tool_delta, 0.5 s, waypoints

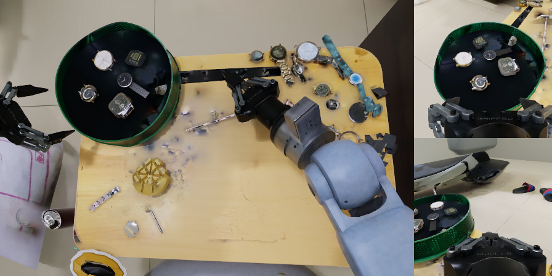R -16 592 236, -57 43 70, 78 3 62, 0. L -346 603 172, 47 79 39, 58 5 -81, 103. Camera 694, -8 98 18, 100 8 0

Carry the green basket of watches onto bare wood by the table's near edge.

R515476557512504494500 L483464496485493516500
